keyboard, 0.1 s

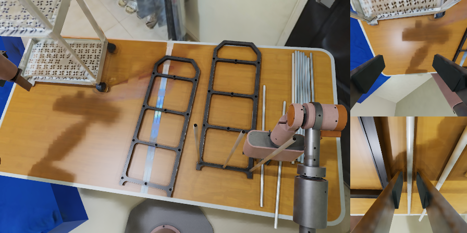R 191 783 132, -1 99 -14, 99 -1 -14, 22. L -511 563 320, 0 100 0, 98 0 -21, 78. Camera 797, -10 93 34, 99 10 0

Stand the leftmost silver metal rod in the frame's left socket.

R> x22
